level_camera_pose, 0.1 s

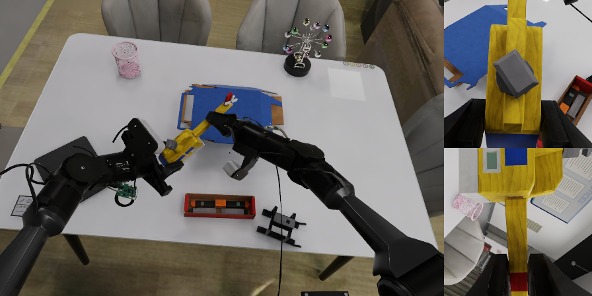R 32 527 382, -80 18 57, -40 -87 -29, 14. L -65 589 321, 63 57 53, 61 6 -79, 40. Camera 814, 8 86 51, 100 -9 0
R508632345420518557460413471014 L484647330563557553561506421040

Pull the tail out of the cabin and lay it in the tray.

R515627351425515565459413473000 L482653328561562549558506419000
